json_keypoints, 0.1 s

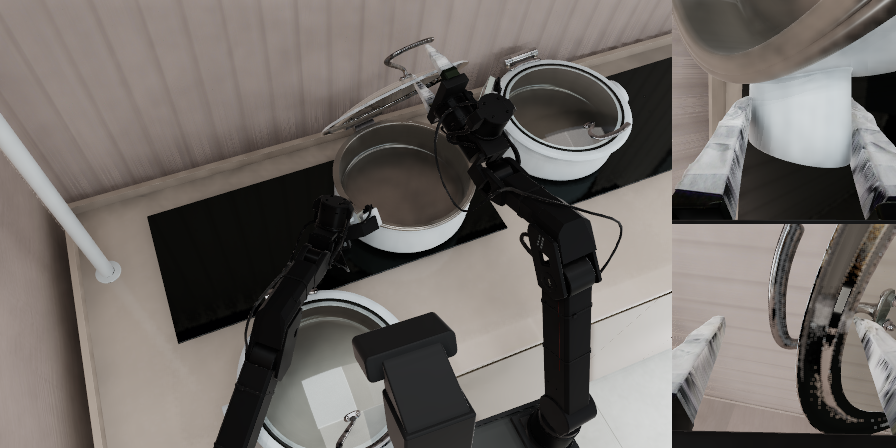R 575 -254 419, 97 15 18, 18 2 -98, 86. L 533 -70 88, 74 -38 -56, -64 -12 -76, 55. Camera -111 148 1120, 51 -17 -84, -32 -95 0
{"right": {"points": [458.8, -272.4, 397.4, 566.0, -255.6, 471.1, 584.9, -252.9, 366.7]}, "left": {"points": [444.6, -24.6, 155.3, 509.1, -74.5, 59.6, 557.0, -65.2, 116.5]}}

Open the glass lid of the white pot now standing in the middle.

{"right": {"points": [470.0, -270.6, 428.0, 562.5, -256.7, 520.6, 599.9, -251.5, 419.2]}, "left": {"points": [445.9, -22.3, 152.0, 523.6, -67.9, 71.0, 544.7, -64.0, 95.5]}}
